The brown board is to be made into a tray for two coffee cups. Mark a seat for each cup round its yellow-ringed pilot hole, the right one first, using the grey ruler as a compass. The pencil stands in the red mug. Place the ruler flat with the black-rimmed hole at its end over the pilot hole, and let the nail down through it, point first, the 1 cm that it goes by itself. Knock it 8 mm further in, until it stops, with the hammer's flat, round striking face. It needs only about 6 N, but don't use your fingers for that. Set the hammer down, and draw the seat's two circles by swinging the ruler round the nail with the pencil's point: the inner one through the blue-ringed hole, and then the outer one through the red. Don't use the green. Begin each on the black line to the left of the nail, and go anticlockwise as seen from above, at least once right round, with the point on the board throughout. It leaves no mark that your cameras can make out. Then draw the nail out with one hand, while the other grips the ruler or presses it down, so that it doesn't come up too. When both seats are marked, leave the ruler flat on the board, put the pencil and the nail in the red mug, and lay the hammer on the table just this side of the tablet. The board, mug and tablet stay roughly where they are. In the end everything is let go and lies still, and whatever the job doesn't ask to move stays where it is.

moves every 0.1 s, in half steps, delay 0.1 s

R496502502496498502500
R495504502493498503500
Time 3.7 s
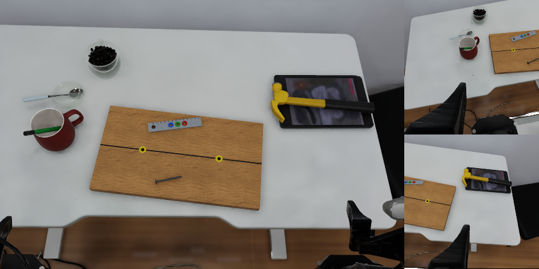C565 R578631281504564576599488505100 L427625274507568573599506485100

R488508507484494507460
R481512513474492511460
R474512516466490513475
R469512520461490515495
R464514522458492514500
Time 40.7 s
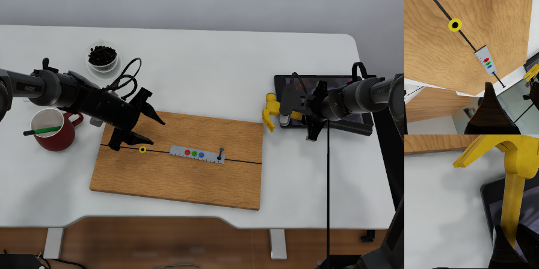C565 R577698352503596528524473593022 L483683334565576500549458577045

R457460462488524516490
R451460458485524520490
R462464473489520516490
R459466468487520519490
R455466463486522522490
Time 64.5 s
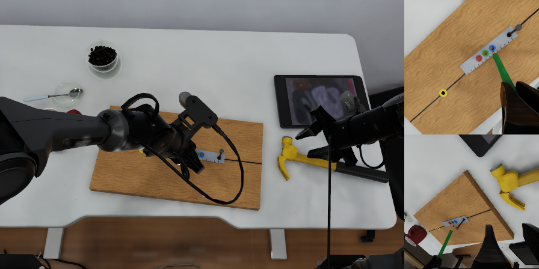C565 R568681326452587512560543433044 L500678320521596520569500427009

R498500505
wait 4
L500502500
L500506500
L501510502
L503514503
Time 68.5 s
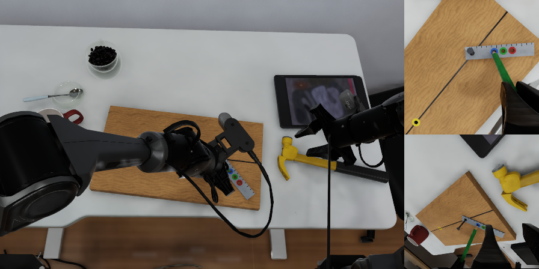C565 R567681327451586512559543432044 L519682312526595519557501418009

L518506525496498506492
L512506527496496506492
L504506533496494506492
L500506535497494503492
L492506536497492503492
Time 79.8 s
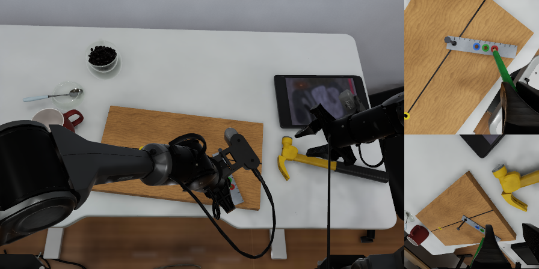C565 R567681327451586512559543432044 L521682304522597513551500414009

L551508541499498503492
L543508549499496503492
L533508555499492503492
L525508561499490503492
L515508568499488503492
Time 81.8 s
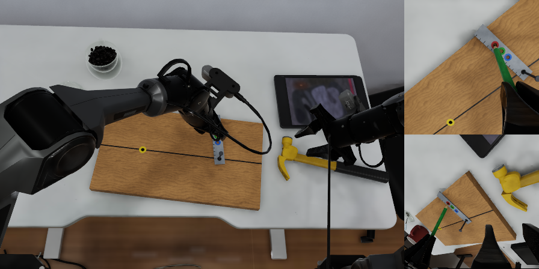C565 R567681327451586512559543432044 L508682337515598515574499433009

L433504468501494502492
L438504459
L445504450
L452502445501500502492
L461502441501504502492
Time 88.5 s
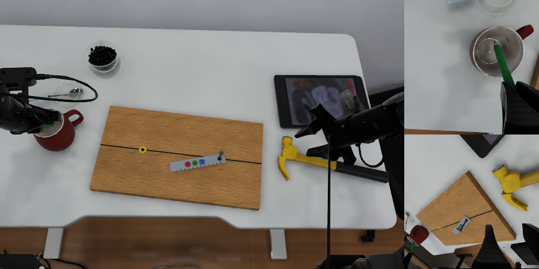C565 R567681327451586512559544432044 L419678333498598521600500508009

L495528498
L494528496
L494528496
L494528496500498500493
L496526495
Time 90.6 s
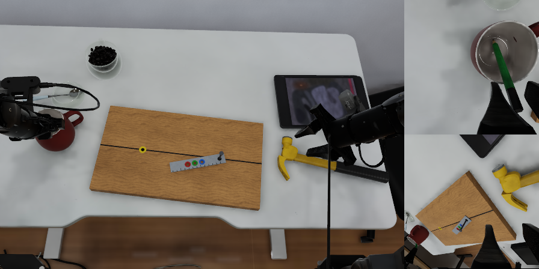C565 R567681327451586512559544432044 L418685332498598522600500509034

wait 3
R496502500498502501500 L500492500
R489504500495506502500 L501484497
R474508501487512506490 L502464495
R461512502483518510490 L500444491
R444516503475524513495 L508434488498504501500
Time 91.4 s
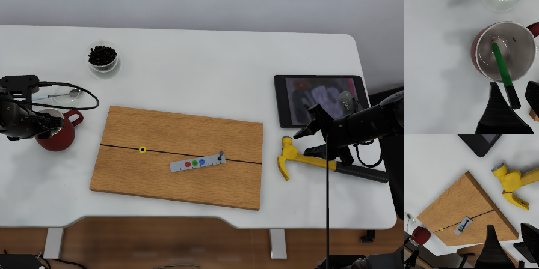C565 R565682327450586510555541427035 L418682332498597522600500509035

R435520500472528515500 L515434485496508502500
R430520500468530516500 L535452485494518501510
R430520500466530517500 L552468488494528501510
R430520500465530515500 L568490492494540501505
R430520500464530513500 L578502494495546502500
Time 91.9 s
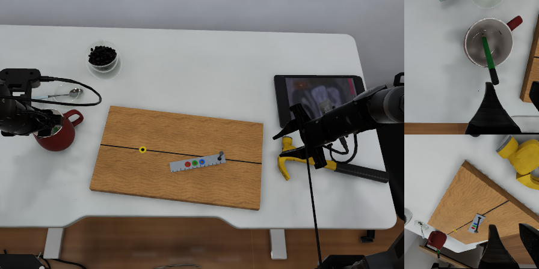C565 R552687328443582503536528411035 L424675329500598518600501497044

R429520498464530512500 L585510495495550502500
R429520498464530512500 L586518493492550501500
R429522498465528511500 L586522491492550501500
R429522498467528510500 L587522490492550501500
R435522496475522507500 L590522491492550501500
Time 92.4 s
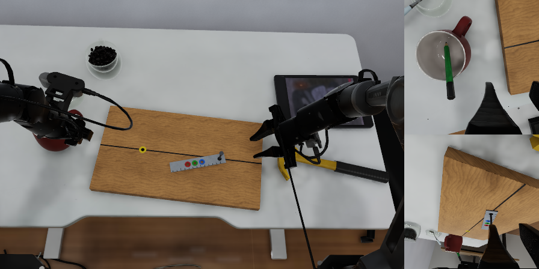C565 R540692328438579497518510402035 L439678328504599514594501467044

R439522496479518507500 L590522491494552501500
R455520496487510506500 L589522489494552501500
R469516498493506503500 L591522488495552502500
R481508497 L562514492496534502500
R491502500 L562514492498534501500
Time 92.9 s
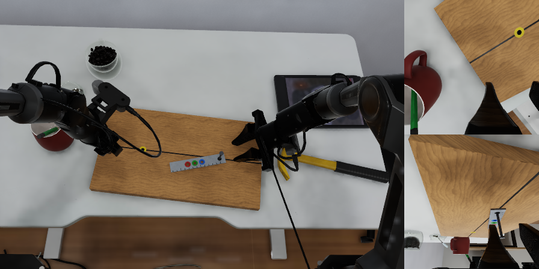C565 R530696327435576494510500401035 L458684326507599509576500435044

R496500500 L570516491497538499500
L560512491497532499500
L566514491497534499500
L574516489498538501500
L561512490498532501500
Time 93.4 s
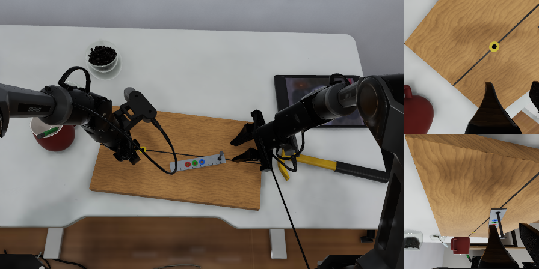C565 R530696327435576494510500400035 L469688325509599506561500420044

L567514488499536498500
L573518487499538498500
L565514489499532498500
L564516487500532500500
L561516489499530498500
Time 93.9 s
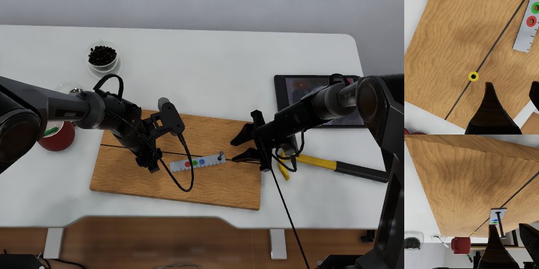C565 R530696327435576494509500400035 L481691324511599505543500410044

L559516489499528498500
L545510489499524498500
L537510490500518500500
L531510491500516500500
L529510492499514498500
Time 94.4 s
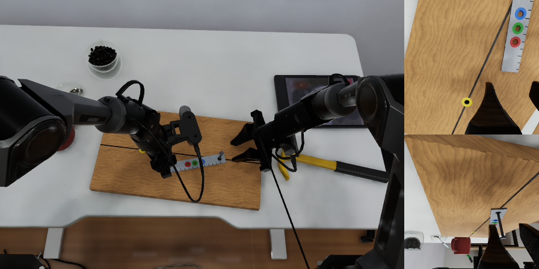C565 R530696327435576494509500400035 L490695322513599504529501404044

L525508493499514498500
L524506494499512498500
L522504495500508500500
L520506496500508500500
L518508496500506500500
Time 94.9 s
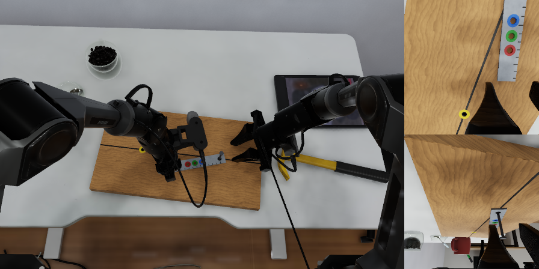C565 R530696327435576494509500400035 L492697322513599503523500403044

L514508498500506500500
L513502499
L513498499
L511494500
L511494500
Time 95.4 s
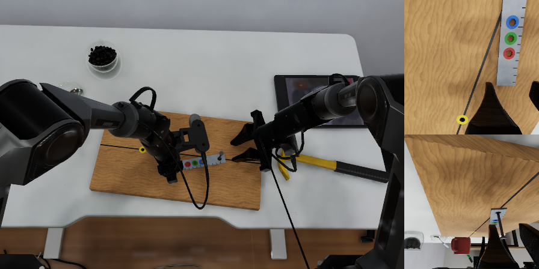C565 R530696327435576494509500400035 L493699321512599503522500403044

L511494500
L511496500
L509496500
L504496500
hold
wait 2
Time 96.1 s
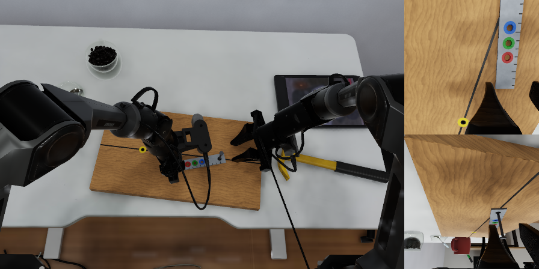C565 R530696327435576494509500400035 L494699321513599503521500402044

R496504500 L499504498
R491508500 L499510498
R482516499 L501520497
R475522498 L502528499499502498500
R479516498 L503524501
R481516497 L503520503
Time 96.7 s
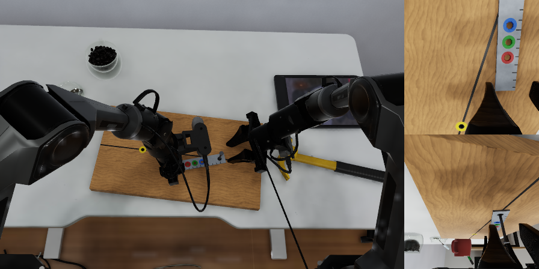C565 R527698327435576494508499400035 L494702320513599502519499402044

R482514499 L501516506
R482516499 L501516506
R487514499 L501514506
R487512499 L498512505
R488512499 L498508505
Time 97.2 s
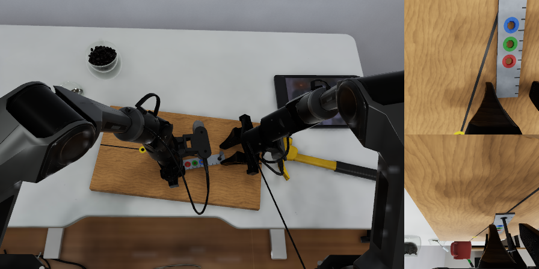C565 R523701326435576494508499400035 L494705320513599502518499402044

R488512499 L499508507
R490510498 L498506505
R493508499 L498504505
R496506500 L498504505
R498504501 L498504505
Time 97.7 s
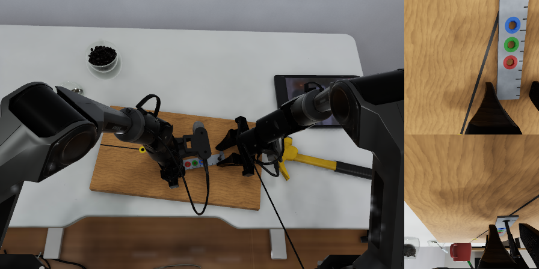C565 R521703326435576494508499400035 L495705320513599502518499402044

L498502505
L497502503
hold
hold
hold
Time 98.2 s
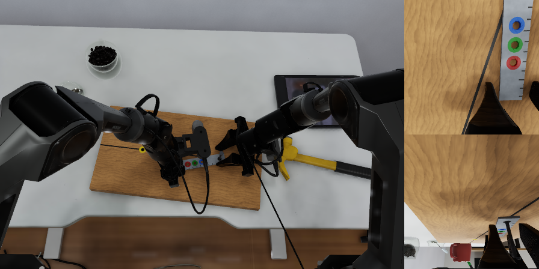C565 R521703326435576494509499400035 L495705321514599502520500402044

hold
hold
R500500500499502498465 L498500501500500500460
R500500500499502498465 L500500500500500500460
R500500500500502500480 L500500500500500500471
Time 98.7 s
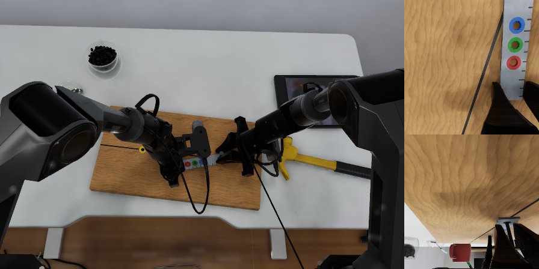C565 R521703326436576494509500400012 L495705321514599503520500402028

L499500498500500500476
L499500498500500500476
L499500498500500500476
hold
hold
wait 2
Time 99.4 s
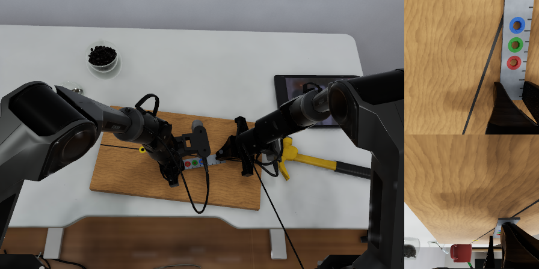C565 R521703326436576495508500400003 L494705321514599503520500402025

R499496498
R499494498
R499486498
R499480498
R499470498
R499462498
R499456498
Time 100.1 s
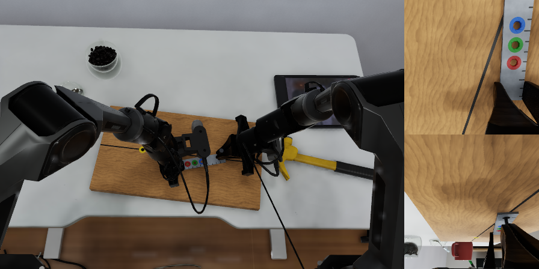C565 R521700327436577496507500400003 L494705321514599503520500402025

R499454498
R498462496
R501472493
R500484491 L499498498
R500490491 L500494500
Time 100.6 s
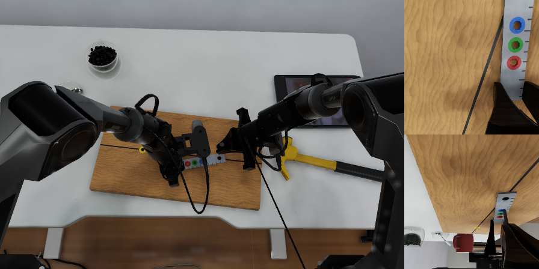C565 R521693327435576496507501400003 L494705321514599503520500402025

R489494494497496499498 L486488504499504503490
R477494497497494499498 L473482508499506503490
R449492503497492499498 L448482516499510503490
R428492510499492498498 L432480525501514502490
R435496507498494496498 L443482525503512501490
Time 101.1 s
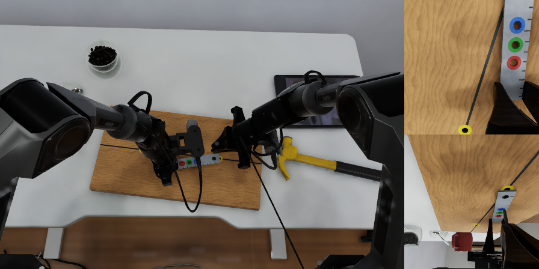C565 R514692328436577494509500400003 L488705322513599502515500401025

R434498505498496496498 L447484523502512499490
R429500507 L448486521502512499490
R422500512500498496498 L441488524502514499490
R441500511 L456488519500510500490
R439500511 L454488520500510500490
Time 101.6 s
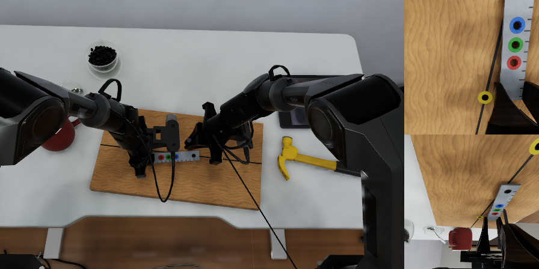C565 R499691328437577492512500401003 L475704326512599501507500400025

R433502512 L450488520500510500490
R422500517500502500498 L440488522500512500490
R439500511 L453488518500510500490
R437502510 L447488519500510500490
R431504513500504500498 L438488523500514500490
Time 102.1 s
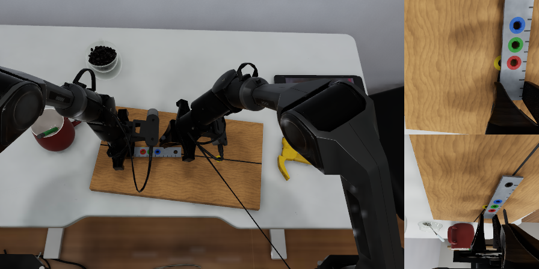C565 R486691330437577491513499401003 L466704330512599500501500400025

R432504515 L435490522500514500490
R445506509502504499498 L428490525500514500490
R459510507502504499498 L429488527500514500490
R469512509 L435488526502516499490
R483512512 L443490525503516501490
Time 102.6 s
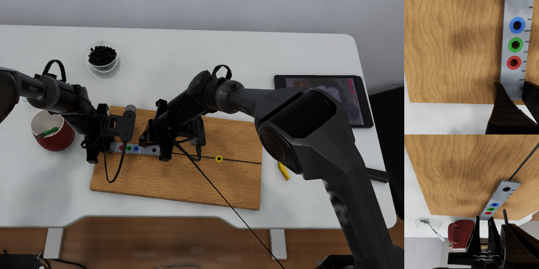C565 R475693330436576492511499401003 L452704333512599498494499400025

R491508510 L453492523503514501490
R498506510 L462494519501510502490
R498506510 L468496516500508500490
R498504510 L474496511498506501490
R498502510 L480502509498506501490
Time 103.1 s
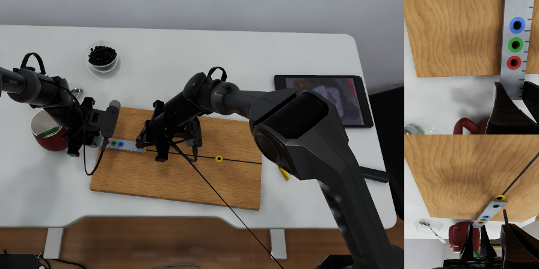C565 R473694331436577493510499401003 L443703336512599499487501401025

R499502507 L484506507498506501490
R499500507 L485508505498506501490
R499500507 L485506505
L491506504
L493506505
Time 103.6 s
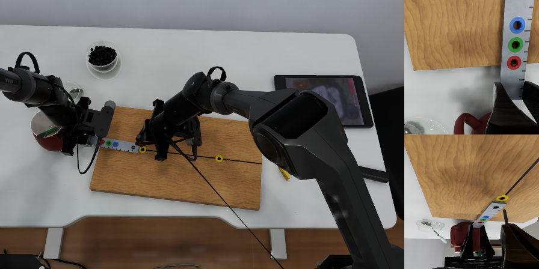C565 R473695332436577494510500400003 L440705337511599499485500401025

L498504505
L497504503
L497504503
L497504503
L497504503
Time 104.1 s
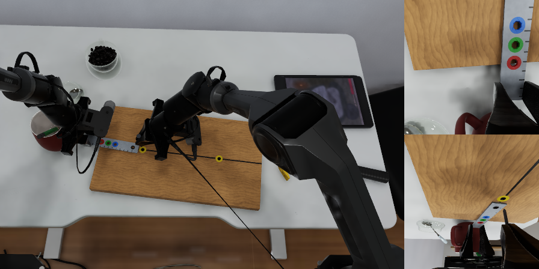C565 R473695332436577494510500400003 L440705337511599499484501401025

L497502503
L498502501
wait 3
R502502499 L503502501
R500502500499502503498 L506500499
R501506497 L514500498
R502508499 L520500496
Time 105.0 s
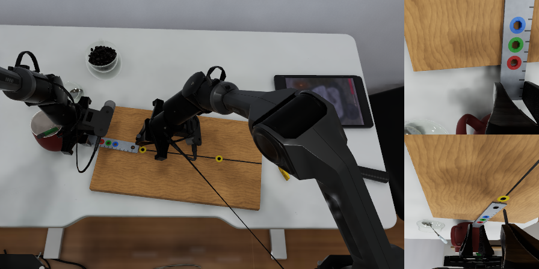C565 R473695332436577494510500400003 L440705337512599498483500401025

R504510498 L522500495
R504510498 L525500493
R504510498 L525500493
R504510498 L525500493
R504508498 L521500493
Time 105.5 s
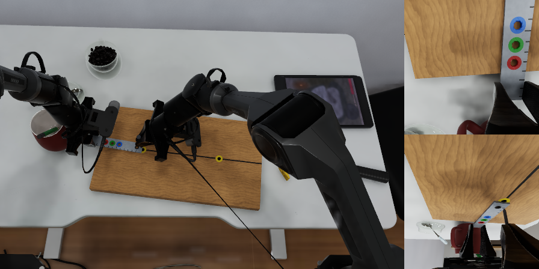C565 R473696332436576494509500400003 L443705337511599498485500401026

R504506498 L518500492
R504506498 L518500492
R504504498 L516500493
R504504498 L512500493
R504504498 L510500493
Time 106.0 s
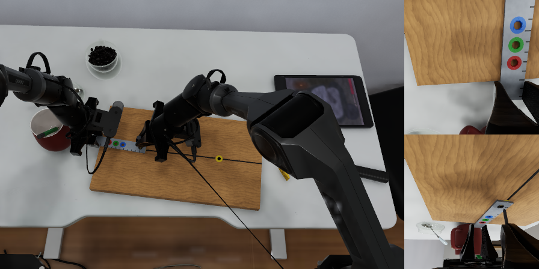C565 R473697332436576494509500400003 L445705337511599498485500401026

R504504498 L510498493
R504502498 L508500492
L508500492
L504500494
L504500494
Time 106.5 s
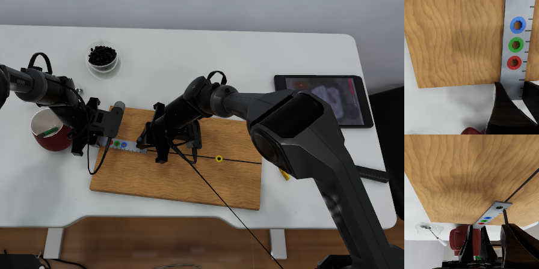C565 R473697331436576494509499400003 L445705337511599498484500401026

L502500495
L502500495
hold
hold
hold
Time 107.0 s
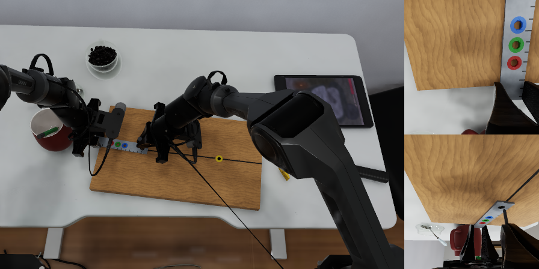C565 R473697331436576494509499400003 L446706337511599498484500401026

hold
R499502503
R499506503
R499512503
R499516503
R500514504
R500514504
R499514503
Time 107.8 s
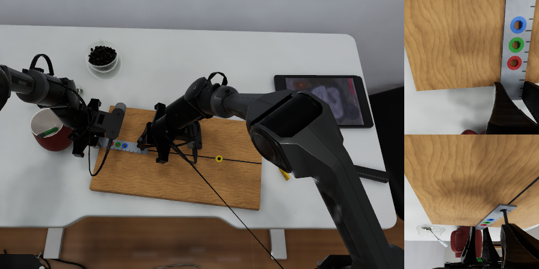C565 R473699332435576494509500400003 L446706336511599498484500401025

R500512500
R500510500
R501506502
R501506502
R501506502
R501506502
R500504500
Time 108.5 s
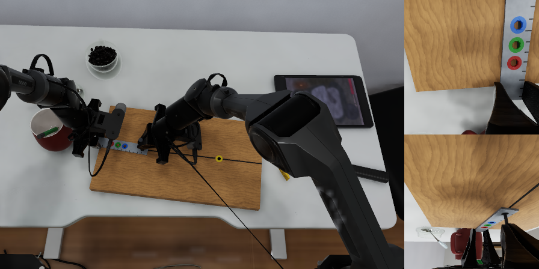C565 R473700332435576494509499400003 L446706336511599498483500401025

hold
hold
R500504500
hold
R500504500
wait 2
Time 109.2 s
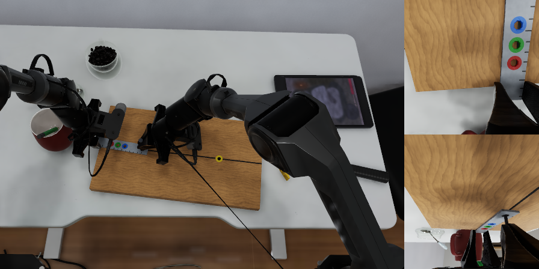C565 R473701332435576494509499400003 L446706336511599498483500401025

hold
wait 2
R500500500499502498528 L498498501500500500521
R501500502499502498528 L499498503500500500521
R500500500499500498518 L499498503500500500517
R497498499 L500498504
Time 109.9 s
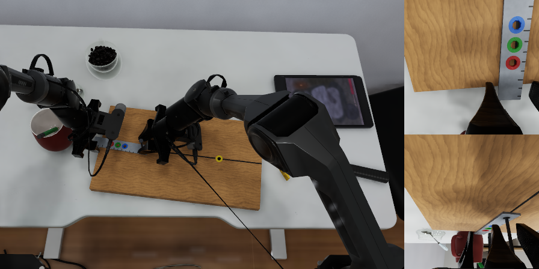C565 R474701332436577494508500400028 L446706336511599497484499401044

R497496499 L500498504
R497496497 L500500504
R497496497 L500500504
R504494498 L500492504
R510490498 L500484504
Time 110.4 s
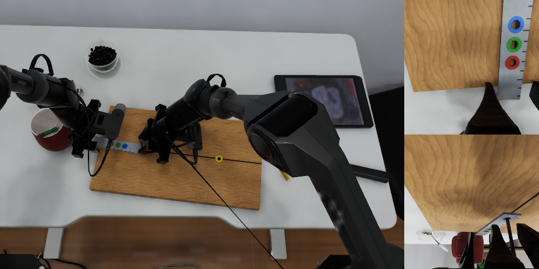C565 R474701332436577494508500400029 L446706336511599497484499401045

R530482500 L502462499
R547474503 L504442494
R561470504506496499531 L504430483499494498483
R565470504512492497531 L504426474497490497483
R563478499520482491517 L502440469493480494492
